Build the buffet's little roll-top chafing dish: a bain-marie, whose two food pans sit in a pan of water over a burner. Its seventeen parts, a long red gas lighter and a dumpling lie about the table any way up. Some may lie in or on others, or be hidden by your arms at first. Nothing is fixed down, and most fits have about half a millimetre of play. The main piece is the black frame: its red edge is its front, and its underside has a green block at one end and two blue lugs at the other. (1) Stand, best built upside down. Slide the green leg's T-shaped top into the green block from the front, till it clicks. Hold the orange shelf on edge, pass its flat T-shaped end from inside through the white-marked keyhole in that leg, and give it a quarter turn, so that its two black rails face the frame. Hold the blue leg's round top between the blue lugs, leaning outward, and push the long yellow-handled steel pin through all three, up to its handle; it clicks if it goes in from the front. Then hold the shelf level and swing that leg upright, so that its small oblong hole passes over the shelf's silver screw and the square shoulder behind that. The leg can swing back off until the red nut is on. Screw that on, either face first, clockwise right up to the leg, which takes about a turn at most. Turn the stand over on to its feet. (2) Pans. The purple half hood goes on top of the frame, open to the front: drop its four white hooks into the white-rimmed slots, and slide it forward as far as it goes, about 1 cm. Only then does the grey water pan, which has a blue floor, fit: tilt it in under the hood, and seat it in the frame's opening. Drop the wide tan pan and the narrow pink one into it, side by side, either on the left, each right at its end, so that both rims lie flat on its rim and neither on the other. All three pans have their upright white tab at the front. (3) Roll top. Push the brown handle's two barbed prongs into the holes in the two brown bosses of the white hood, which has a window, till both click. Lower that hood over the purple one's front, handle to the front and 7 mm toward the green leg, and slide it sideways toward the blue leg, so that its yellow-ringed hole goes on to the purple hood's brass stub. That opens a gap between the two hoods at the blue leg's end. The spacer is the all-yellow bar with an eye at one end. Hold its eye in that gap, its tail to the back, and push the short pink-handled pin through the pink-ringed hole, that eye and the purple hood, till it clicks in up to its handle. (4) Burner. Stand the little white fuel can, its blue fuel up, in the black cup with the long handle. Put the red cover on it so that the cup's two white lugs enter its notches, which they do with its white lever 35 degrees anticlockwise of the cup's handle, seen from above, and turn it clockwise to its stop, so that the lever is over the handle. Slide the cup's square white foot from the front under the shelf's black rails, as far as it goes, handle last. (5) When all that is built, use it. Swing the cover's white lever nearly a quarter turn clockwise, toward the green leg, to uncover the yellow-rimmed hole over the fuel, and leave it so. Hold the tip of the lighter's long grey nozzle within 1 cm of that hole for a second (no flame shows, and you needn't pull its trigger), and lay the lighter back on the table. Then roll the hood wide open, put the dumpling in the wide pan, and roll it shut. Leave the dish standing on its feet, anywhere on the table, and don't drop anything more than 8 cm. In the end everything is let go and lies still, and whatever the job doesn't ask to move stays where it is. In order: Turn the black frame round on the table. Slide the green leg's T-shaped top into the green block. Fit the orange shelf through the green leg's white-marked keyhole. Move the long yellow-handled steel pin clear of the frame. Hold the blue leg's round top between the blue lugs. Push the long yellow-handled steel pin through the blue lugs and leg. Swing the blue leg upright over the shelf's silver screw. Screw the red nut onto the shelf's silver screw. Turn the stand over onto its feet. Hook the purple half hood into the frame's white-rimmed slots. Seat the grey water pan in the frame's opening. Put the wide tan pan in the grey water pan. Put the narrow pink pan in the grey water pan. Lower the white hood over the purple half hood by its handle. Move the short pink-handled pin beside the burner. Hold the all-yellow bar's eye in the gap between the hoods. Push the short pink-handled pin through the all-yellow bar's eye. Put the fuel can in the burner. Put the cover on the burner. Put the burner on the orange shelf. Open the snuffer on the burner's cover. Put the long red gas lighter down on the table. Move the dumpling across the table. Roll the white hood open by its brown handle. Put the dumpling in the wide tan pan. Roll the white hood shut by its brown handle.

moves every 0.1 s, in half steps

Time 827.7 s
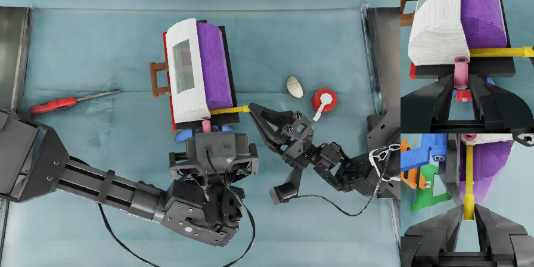C576 R521662305419502559498400500011 L502661292490554583599504510014

L498498510
L496498512
L498498510
L496498512
L498498510
L498498510
L498498510
L498498510
L498498510
L498498510
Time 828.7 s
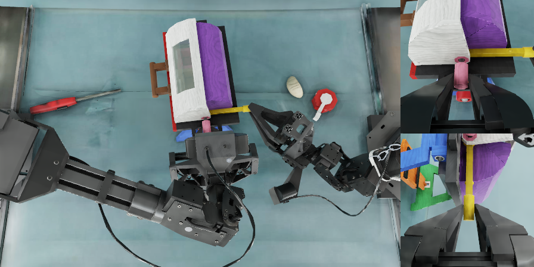C576 R521661304419502559498400500011 L502661292489554584599504510014

L498498510
L498498510
L499500509
L498500506
L498500506
L498500506
L498500506
L498500506
L498500506
L498500506
L498500506
L498500506
L498500506
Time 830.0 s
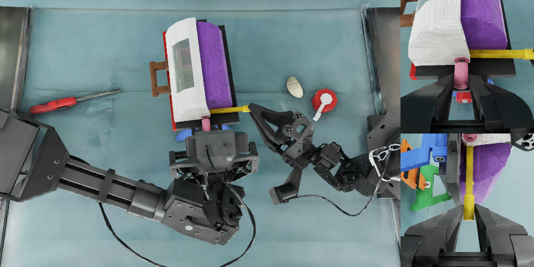C576 R521661304419502559498400500011 L502661293489554584599504510014

R502500501500502500520 L498498506
R500500500500500500520 L500498503
R500500500500500500515
L504500488
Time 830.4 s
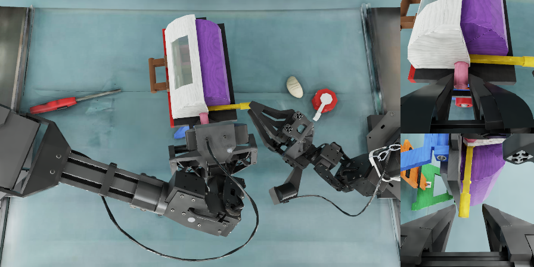C576 R521662304419502559498400500029 L501661296486553584599505514014

L507500483
L505500482498506499490
L505500482498506499490
L507500483
L508500481498506499490
L508500481498506499490
L505500482498506499490
L507500483
L508500481498506499490
L508500481498506499490
L508500481498506499490
L508498481498506499490
L505500482498506499490
L505500482498506499490
L508500481498506499490
L508500481498506499490
L505500486498508499490
L503500492500510500490
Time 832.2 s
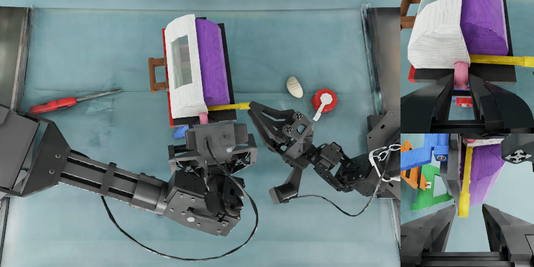C576 R521661304419502559498400500029 L500661296486553584599505513014

L503500495501508498490
L507500497504506498490
L504498501502506497490
L504498501501508498490
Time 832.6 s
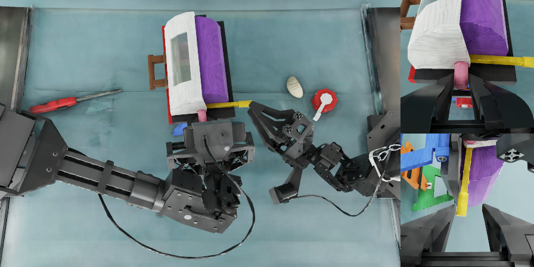C576 R521661304419502559498400500029 L500661298487552584599506512014

L505496496500506497490
L509498491500506497490
L508498489500506497490
L509498487500506497490
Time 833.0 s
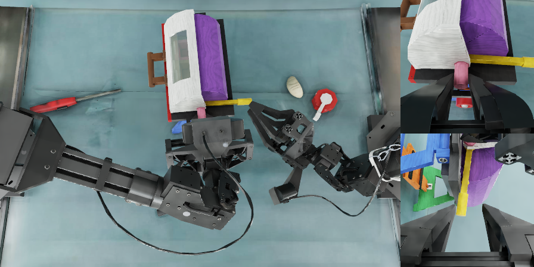C576 R521661304419502559498400500029 L499661299487552585599506512014

L508498486500506497490
L509498487500506497490
L509498487500506497490
L509498487500506497490
L509498487500506497490
L509498487500506497490
L508498486
L508496486
L508496486
L503498492500504500490
L501500498500502500490
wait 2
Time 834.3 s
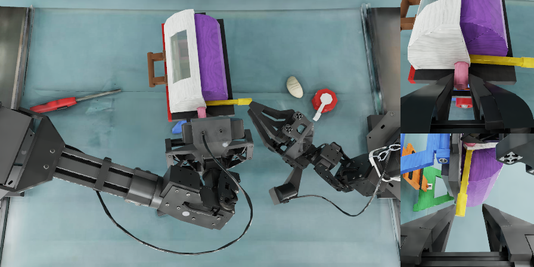C576 R521661304419502559498400500029 L500661299488552585599505511014

L502500497
L504500498
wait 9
L500500497500500500519
L500500497500500500519
L500500497500500500515
L501502496
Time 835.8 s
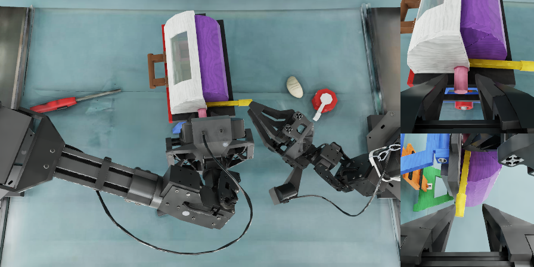C576 R521661304419502559498400500029 L500661299488551585599505511031

L501502496
L499504494
L499502494
L499504494
L499504494
L499504494
L499504494
L499502494
L501502496
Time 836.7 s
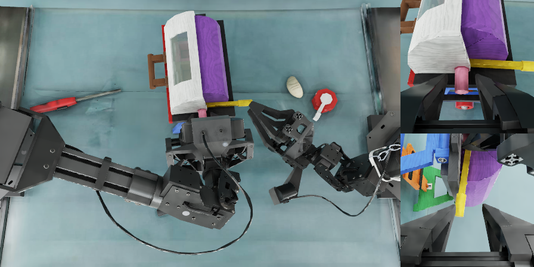C576 R521661304419502559498400500029 L500661299488552585599505511031

L501502496
hold
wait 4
R515500489 L503488475500500500518
R532500476 L505474455500500500518
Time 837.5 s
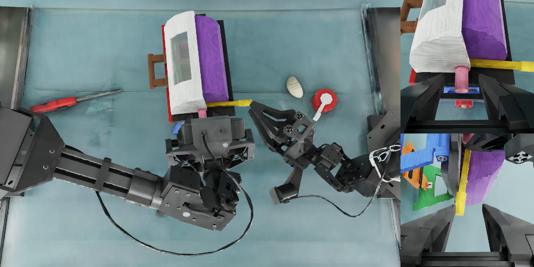C576 R521662304420502559498400500029 L500660299488552585599504512039

R542500464 L499474431490502500510
R545498461 L492484424482504502500
R532498476 L492492448486502502500
R517498490 L483494461480502501500
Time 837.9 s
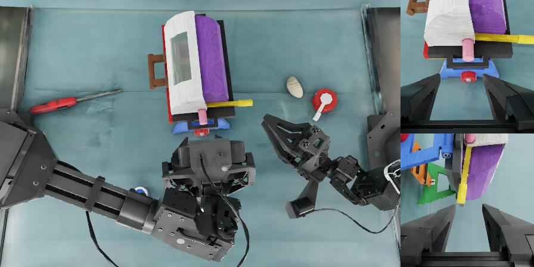C576 R528662298419502559497400499029 L499657286489559580599505510049

R507498500 L477496467474502499500
R506498502 L471498468472504498500
R504498501 L477502477483502500500
R504498501 L479506481486502500500
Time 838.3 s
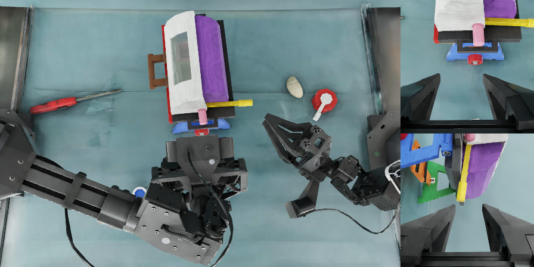C576 R528662298419502559497400499029 L496656281490569571600505508049

R504498501 L479510485487502501500
R504498498 L478508487486502500500
R504498498 L480508486487502501500
L482508487490502500500
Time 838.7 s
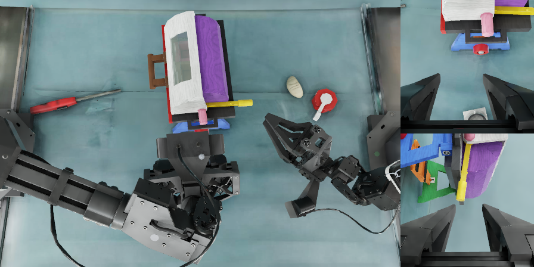C576 R528661298419502559497400499029 L493657279491575566600505507049

L482510487492502501500
L481510489492500501500
L484508491492500501500
L488506496
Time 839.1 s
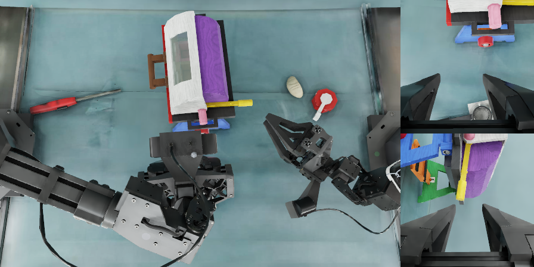C576 R529661298419502559498400499029 L491657277492578562600505506049

L491506499
L494506501
L494506501
L496508499
L494506501
L494506501
L494506501
L494506501
L494506501
L494506501
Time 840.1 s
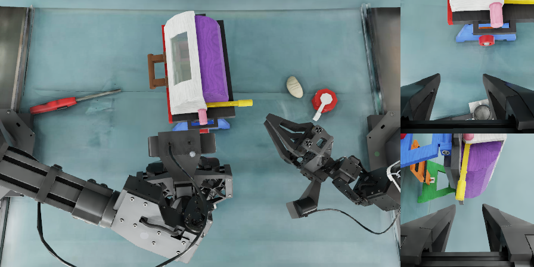C576 R529661298419501559498400499029 L490657277492579561600506506049

L497506500
L497506500
L497504500
L497504500
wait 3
L478510487484502499500
L455520473468502497500
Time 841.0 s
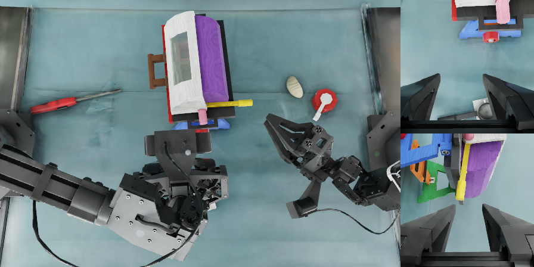C576 R529661298419501559498400499029 L487659276492582557600506505049

L442528467459504496500
L441534466458504497500
L441542469457504499500
L442546474455502498500
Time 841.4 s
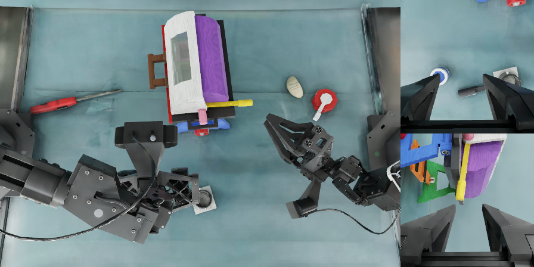C576 R529661298419501559498400499029 L478663270496593537600504501049

L464534489471500499500
L471536492474500502500
L471540489474502502500
L472540488473502500500
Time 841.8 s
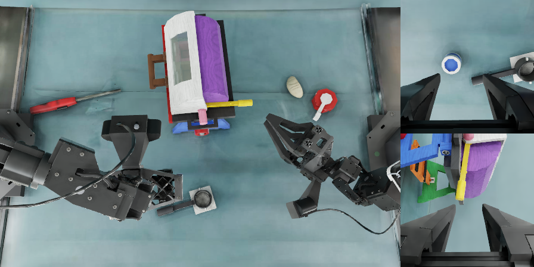C576 R529661298419501559498400499029 L472669267497598519600503499049

L483528496483500500500
L488528496484500501500
L488528496486500502500
L490528498486500502500
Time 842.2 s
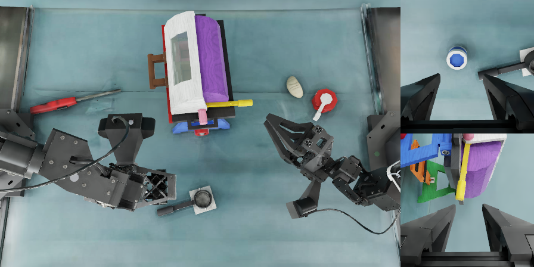C576 R529661298419501559498400499029 L468673266498600508600502498049

L491526499489500502500
L492524497489500502500
L492524497489500502500
L491524499489500502500
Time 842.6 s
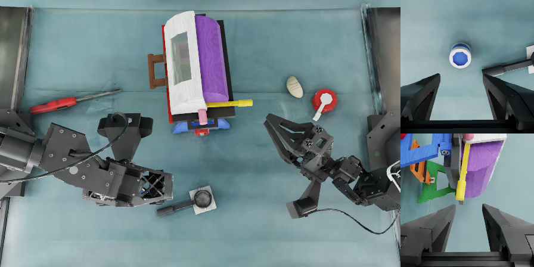C576 R529661298419501559498400499029 L467676265499600501600501497049

L493522500490500503500
L497514500494498501500
L499512502
L499510502
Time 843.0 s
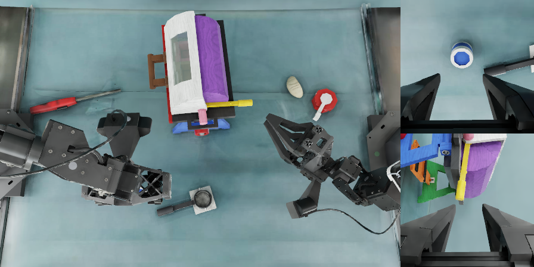C576 R529661298419501559498400499029 L466677265499600499600501497049

L499510502
L499510502
L499508502
L499508502
L499508502
L499510502
L499512502
L499510502
L498510503
L498510503
L500510503
L500528503
L500542503
L499546504499496504500
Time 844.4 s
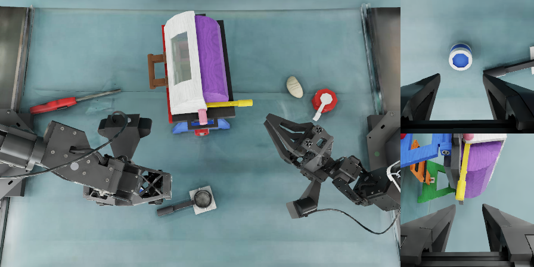C576 R529661298419501559498400499029 L467679264500600498600500498049

L498544503501496506500
L497542505501496506500
L498538503
L495532504
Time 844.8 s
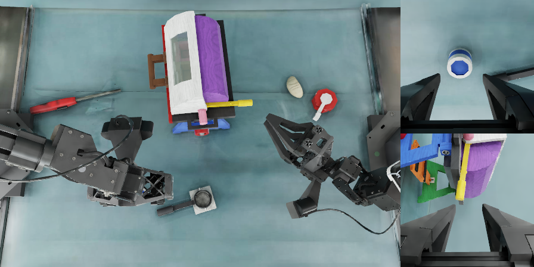C576 R529661298419501559498400499029 L467684265500600498600500499049

L496530502
L496530502
L498532503
L495530504
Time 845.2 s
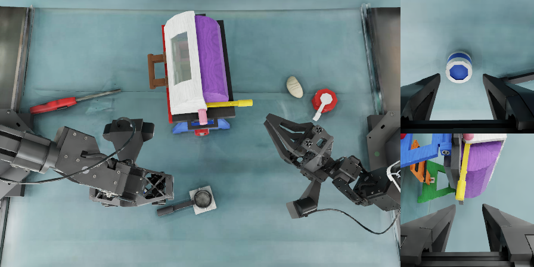C576 R529661298419501559498400499029 L467686264500600498600500499049

L495526504
L495520504
L495516504
L495516504
L495516504
L495516504
L498516503
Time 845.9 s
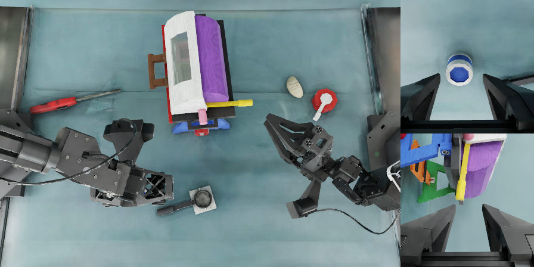C576 R529661298419501559498400499029 L467688265500600498600500499049

L498516503
L498510503
L498508503
L498508503
L498508503
L498508503
L498508503
L498508503
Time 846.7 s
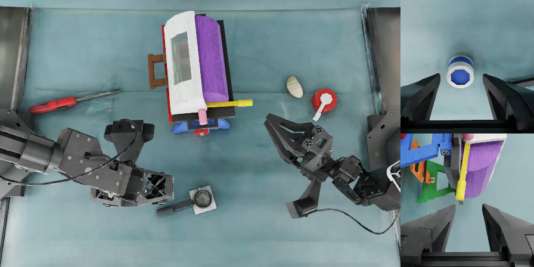C576 R529661298419501559498400499029 L466688265499600498600501499049

L499508502
L500506500
hold
hold
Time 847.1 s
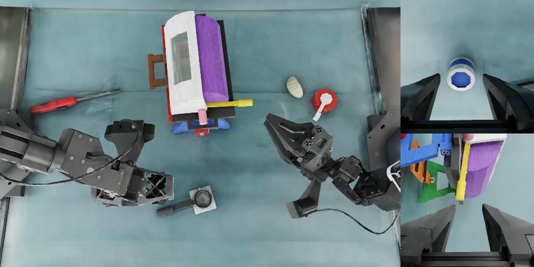C576 R529661298419501559498400499029 L466689265498600498600502499049

hold
hold
L500500500500500500460
L501500498500500500460
L500500500500500500464
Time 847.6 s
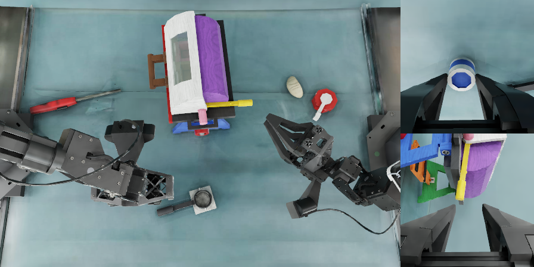C576 R529661298419501559498400499029 L466689265498600498600502499031

L500500500500500500469
L500500500500500500469
L500500500500500500469
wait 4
R505506472488492499530 L502478501
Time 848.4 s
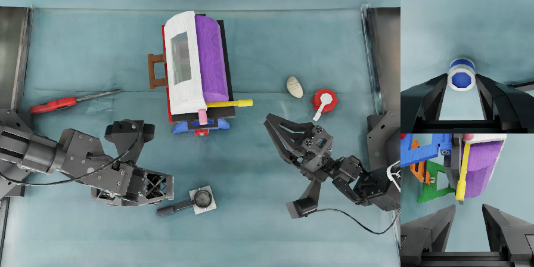C576 R529661298419502559498400500035 L466689265497600499600503499031

R513510443478484497530 L502456501
R510508444480484498518 L504456498
R512508445480484498500 L528438495499496494490
R515510447478486497500 L543426494499490494490
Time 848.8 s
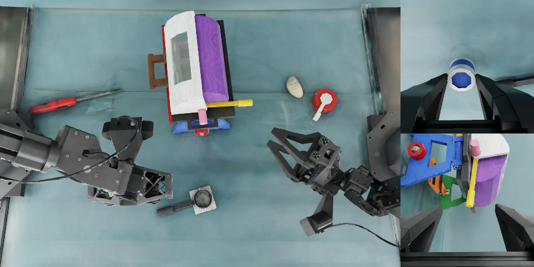C576 R531663288414510551496401512059 L466683265495600499600505501031

R516508443478484497500 L548422494499490494490
R514510442478484497500 L561428494497488493490
R513508443478484497500 L573436493497488493490
R512510440478484497500 L583444492499486494490
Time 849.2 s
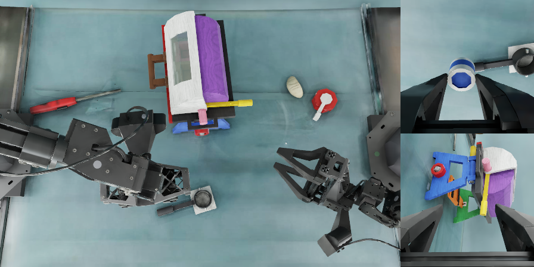C576 R533665278410517541492403524059 L476673264497600498600503508031

R509506460485488497500 L557464496500490497490
R507508459485488497500 L559476492500490497490
R506510453482488497500 L575480491501490496490
R508510440480484498500 L589482491501486496490
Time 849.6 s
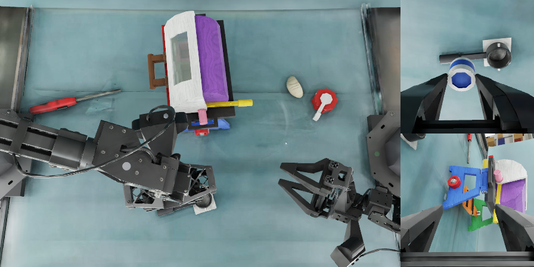C576 R535667272408522534489406532059 L485671263497600498599504514031

R503506453484488499500 L562484495501492496490
R498506450482488497500 L554504496500492497490
R493508447480488498500 L551518497501492496490
R492508441478486500500 L551524497499490494490
